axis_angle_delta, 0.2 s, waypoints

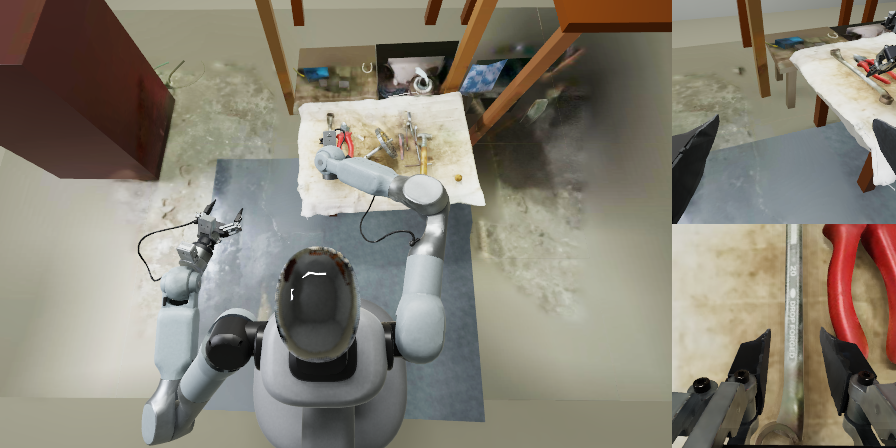R 708 5 39, 57 2 -82, 4 -100 0, 32. L 418 327 216, 92 -27 -28, -28 -96 -2, 92. Camera -17 -34 1269, 33 1 -94, 1 -100 -1

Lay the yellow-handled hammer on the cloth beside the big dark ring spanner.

right position: 0.0 -1.8 3.3; rotation: -0.03 -0.71 -0.70 0.8; gripper: 3.2
